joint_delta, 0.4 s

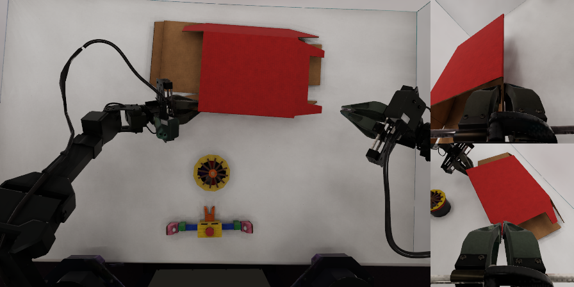R joints -23 3 26 -123 -65 69, 400 -281 231, 39 66 -64, 86 -50 0, 0. L joints -10 41 15 83 -56 -1, 446 24 69, 21 -89 -40, -84 5 -55, 3. Camera 298 -4 854, 7 -1 -100, -1 -100 1

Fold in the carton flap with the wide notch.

L518432651444507597497
